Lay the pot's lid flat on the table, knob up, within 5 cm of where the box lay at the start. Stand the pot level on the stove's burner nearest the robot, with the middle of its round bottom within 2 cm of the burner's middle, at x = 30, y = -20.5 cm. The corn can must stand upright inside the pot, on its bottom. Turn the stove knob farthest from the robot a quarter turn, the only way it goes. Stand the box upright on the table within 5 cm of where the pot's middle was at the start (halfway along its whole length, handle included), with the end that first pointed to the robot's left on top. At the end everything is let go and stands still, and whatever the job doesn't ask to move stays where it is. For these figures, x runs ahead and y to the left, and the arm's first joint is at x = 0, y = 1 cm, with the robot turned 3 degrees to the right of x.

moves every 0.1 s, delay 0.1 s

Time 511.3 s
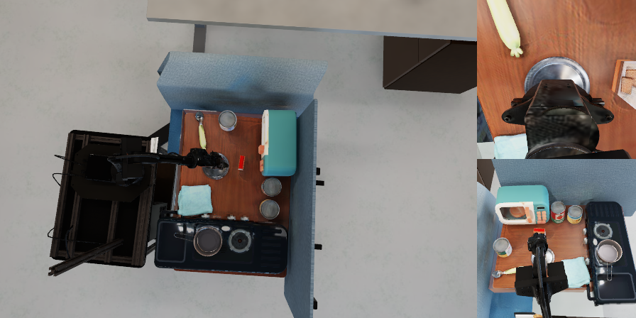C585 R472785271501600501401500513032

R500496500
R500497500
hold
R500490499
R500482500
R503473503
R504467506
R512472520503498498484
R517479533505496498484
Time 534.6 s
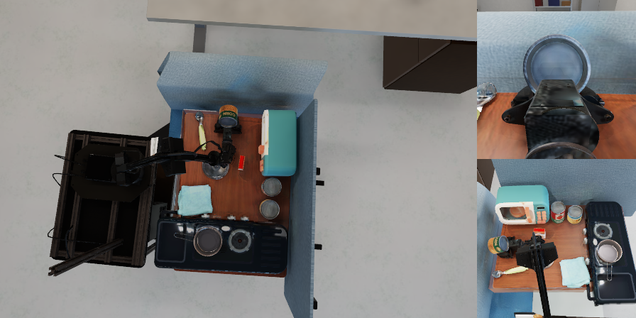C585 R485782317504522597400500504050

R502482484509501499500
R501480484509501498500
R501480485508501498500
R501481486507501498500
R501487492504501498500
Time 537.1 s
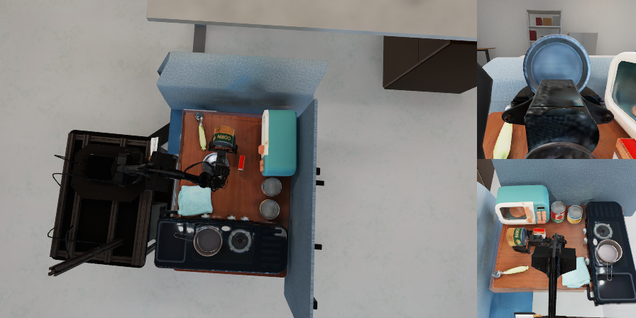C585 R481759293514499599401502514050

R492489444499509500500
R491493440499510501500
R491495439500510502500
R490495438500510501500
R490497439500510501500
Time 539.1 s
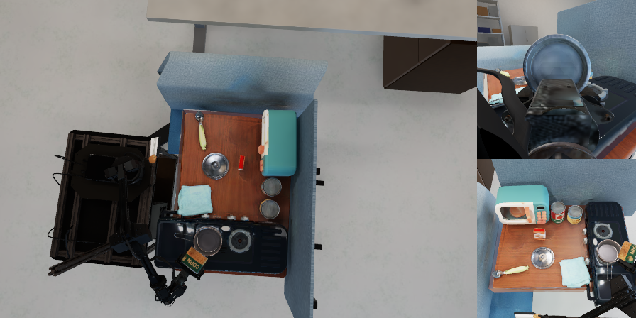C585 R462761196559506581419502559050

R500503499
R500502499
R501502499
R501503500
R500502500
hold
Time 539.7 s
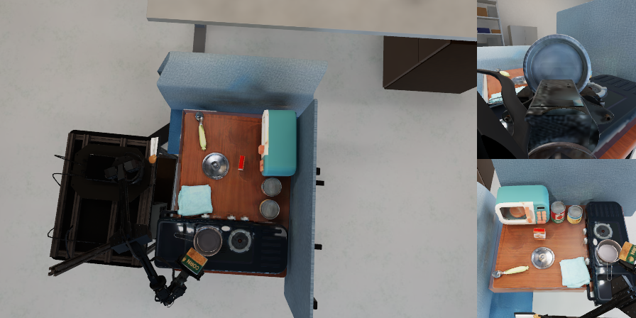C585 R462761196559505581419502559050

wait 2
R501506501496500503500
R501511501492500506500
R501511502490499508500
R501507502489499507500
R501504502489499507500
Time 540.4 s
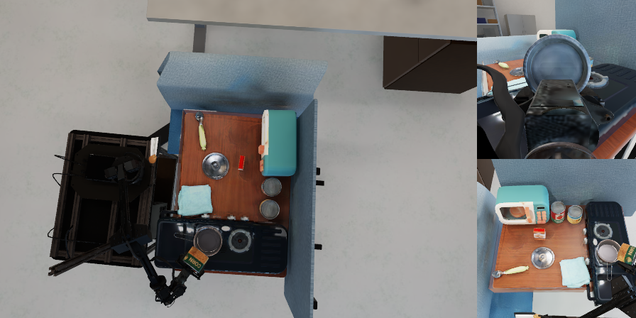C585 R461766195558518579419499559050

R501501501488499507500
R501500501488499507500
R502500502489499507500
R502499503489499507500
R502499503489498507500
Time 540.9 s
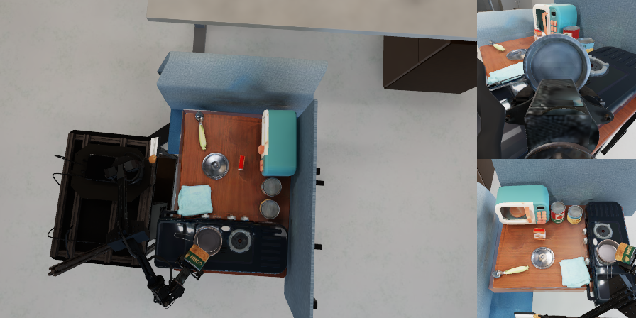C585 R461767195555539574420500560050

R502498502489498507500
R503498503489499507500
R502498503489499507500
R502498503489498508500
R502498502490498507500
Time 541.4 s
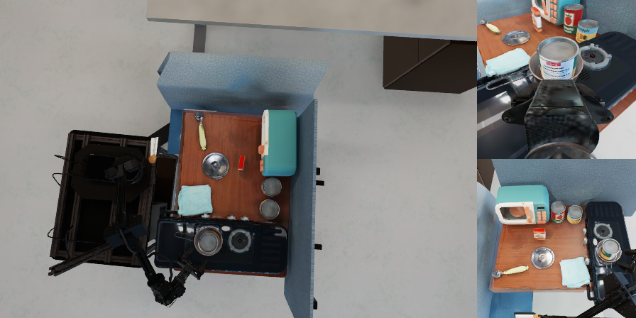C585 R461767194549558565420501560050

R502498503490498507500
R502498503494499504500
R502498503497499501500
R502499502
R502500502
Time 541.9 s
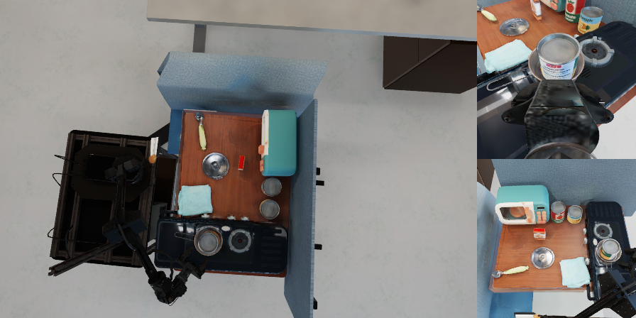C585 R461767195545565561419501559050

R502499502
R502499502
hold
hold
hold
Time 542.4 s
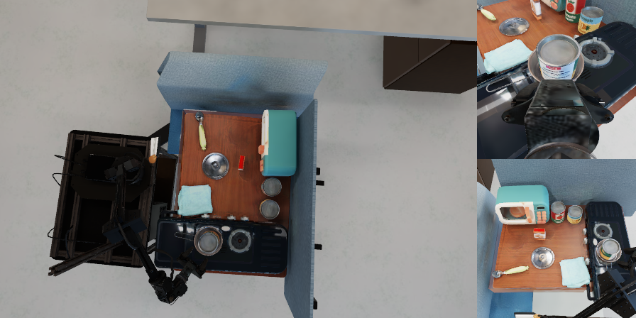C585 R461767195545566561419501559050

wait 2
R502491497501499500500
R503482495
R507472493502497499500
R511466492503497498500
R521475501496503502460
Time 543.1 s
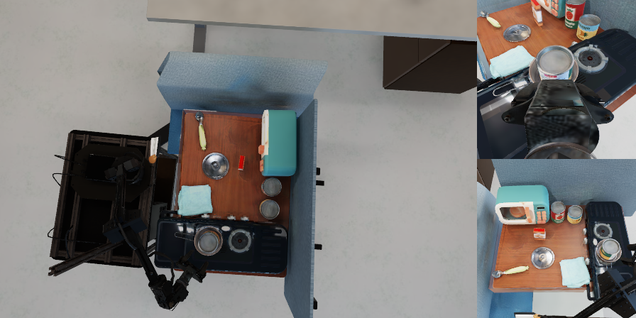C585 R463758193543565562418500557050

R530486511491510508460
R543493525487515513464
R551493534483516515483
R544497534486513513500
R535501531490510510500
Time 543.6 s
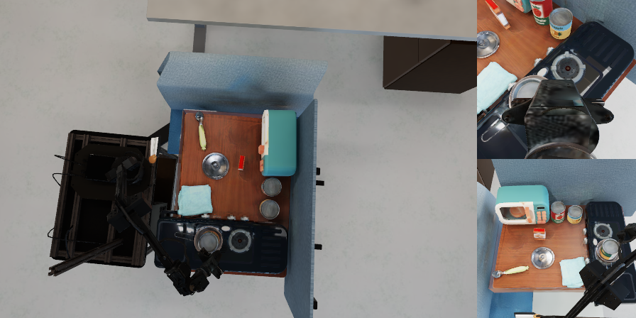C585 R483753202540585534437499578000

R528507527493516514500
R526510526494522517500
R527515530495523518500
R530518534495523518500
R529521533494524518500
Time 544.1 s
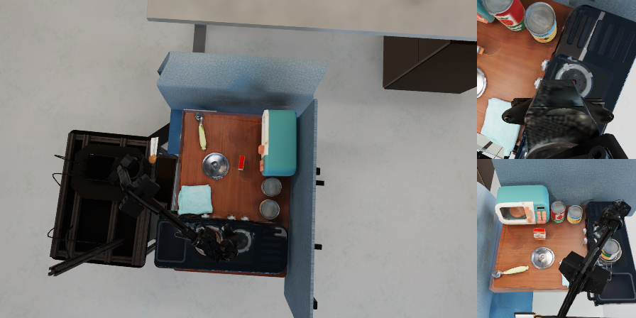C585 R496757215521597509478496598000

R526527532495524520500
R519535525497515515500
R513542517499506508500
R504538507501503505500
R500530500
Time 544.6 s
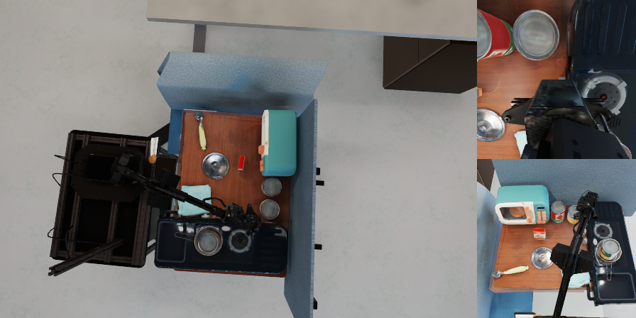C585 R504772226501600501504499600000

R498517499
R498508499
R499505498
R499504498
R498504498
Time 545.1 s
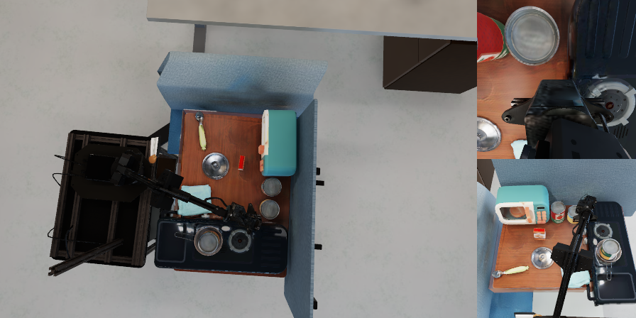C585 R505775225502600501504499600000

R498504499
R499503499
R499501499
R500501499
hold
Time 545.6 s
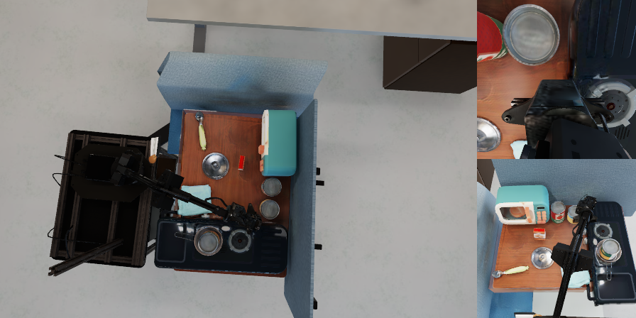C585 R504776225501600501504499600000

hold
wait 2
R500503498
R501506496
R501508497
R500509498
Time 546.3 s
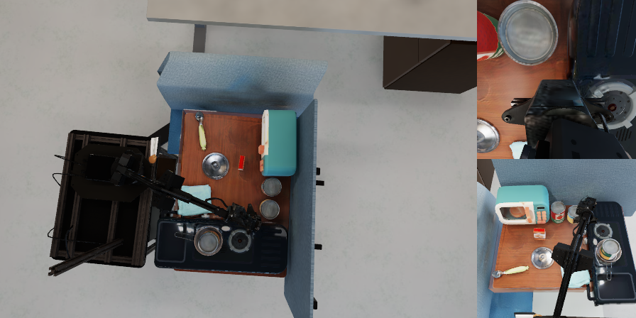C585 R504778225500600502504498600000

R501504500
R501503500
R500503500
R500503500
R501502500
R501502500
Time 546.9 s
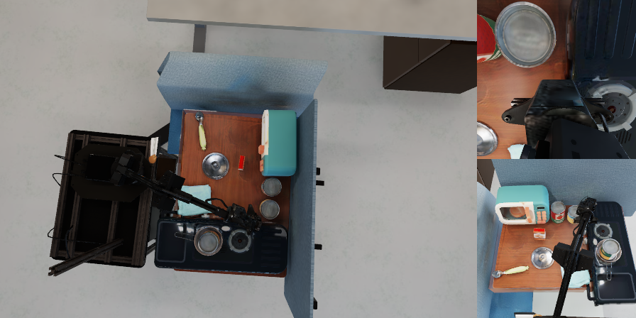C585 R505778224501600501504499600000

R500502500
hold
hold
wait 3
R497501500
R494502502
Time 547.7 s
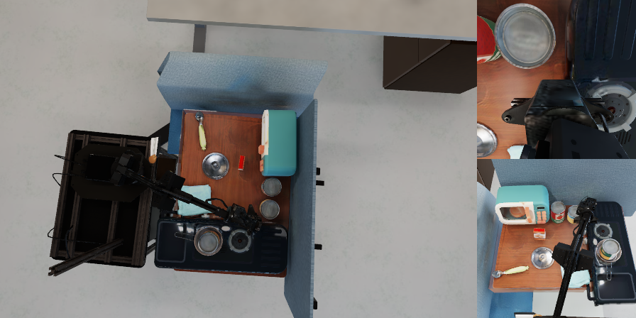C585 R505778224502600501504499600000

R492502502
R489501502
R488501501
R488501501
R488502502
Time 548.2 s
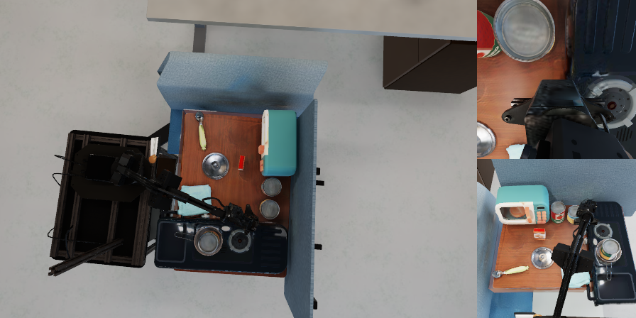C585 R502778224503600500505499600000

R489501501
R491501501
R495501501
R497500501
R497501501
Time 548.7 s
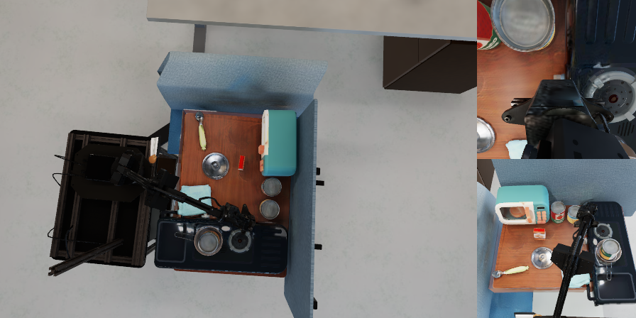C585 R500778225503600500505499600000

R497501501
R497501501
R497501501
R498501500
hold
R499493500
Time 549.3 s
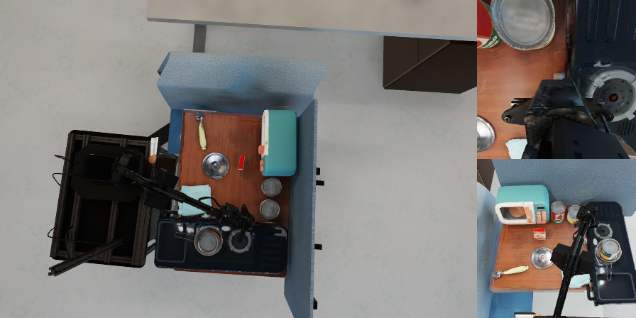C585 R499778225503600501505499600000

R499485500
R499475502
R500465503
R496462514498500497540
R492462523498500496540
R485460534498500497540
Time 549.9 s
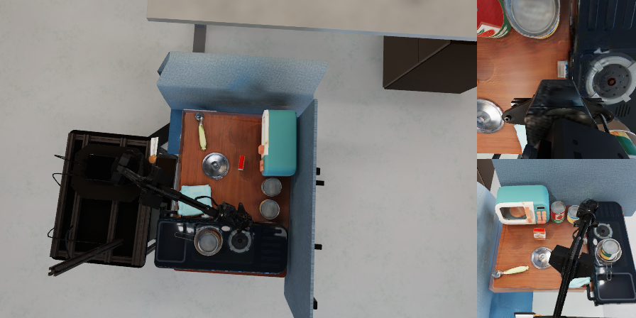C585 R495771227499600503506497600020

R483458545498498497521
R484459543499497497507
R486463538499498497500
R490473526499499497500
R495479518498499497500
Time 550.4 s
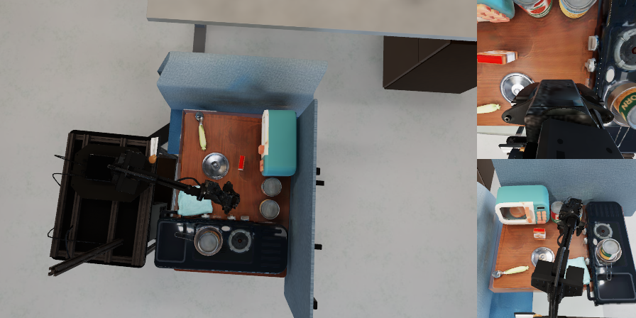C585 R486756245499600503505497600050

R499486510
R501491505
R502492503
R502493502
R502493502
R502492502
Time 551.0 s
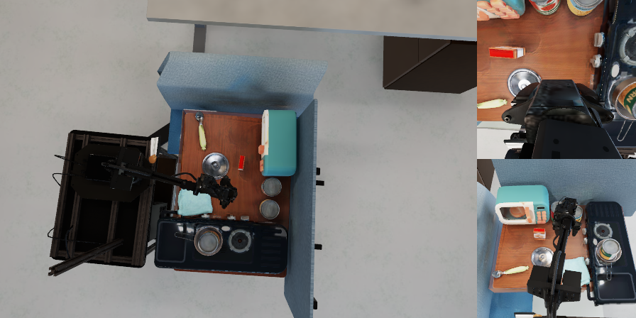C585 R484754248499600502505498600050

R502494502
R501497502
R500499500
R501498499
hold
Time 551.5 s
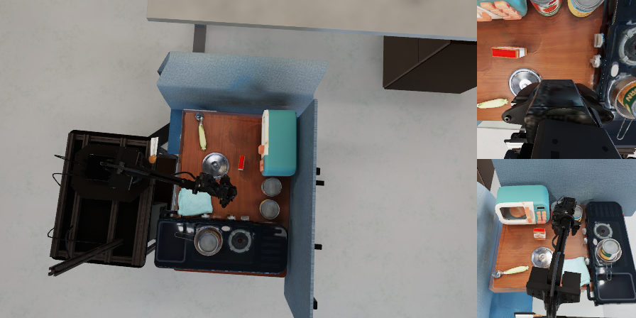C585 R484753249500600501505499600050

hold
hold
hold
hold
hold
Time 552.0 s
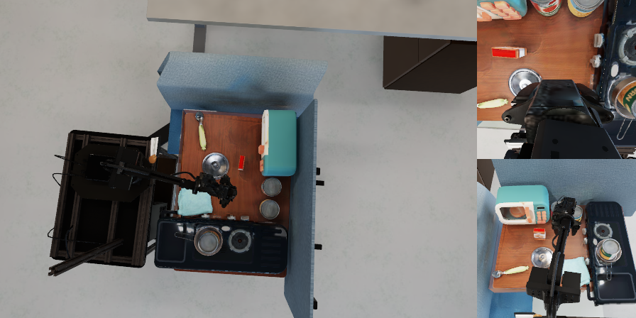C585 R484753249500600501505499600050

hold
hold
hold
hold
hold
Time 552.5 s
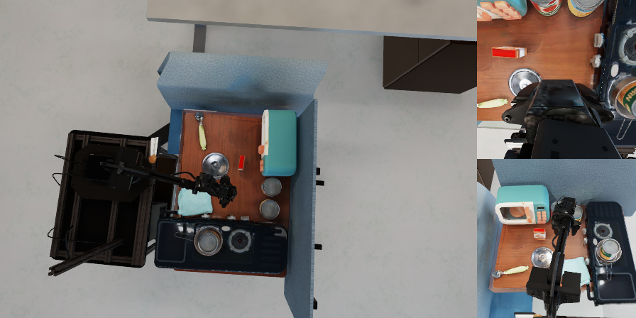C585 R484753249500600501505499600050

done
